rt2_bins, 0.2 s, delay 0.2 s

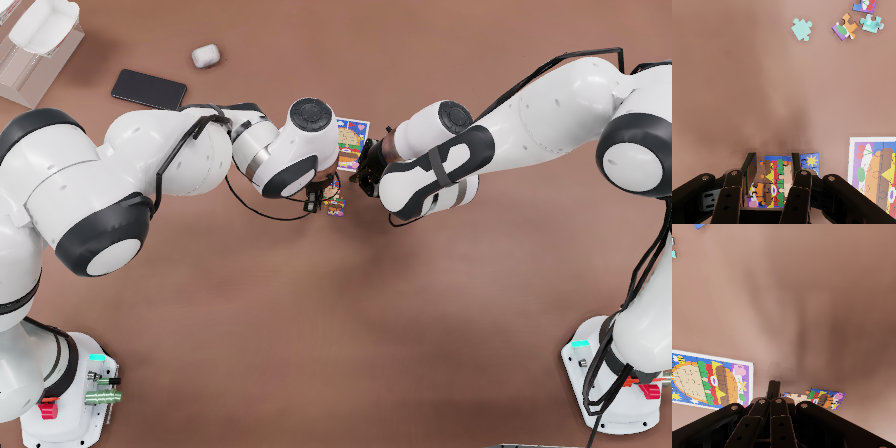R 381 -46 32, 10 42 -90, -99 2 -10, 0. L 347 36 17, 0 0 -100, 98 -21 0, 35. Camera -187 17 1302, 34 -1 -94, -3 -100 0

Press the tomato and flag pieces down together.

0 129 144 126 128 128 128 254 128 125 128 89 135 149 255
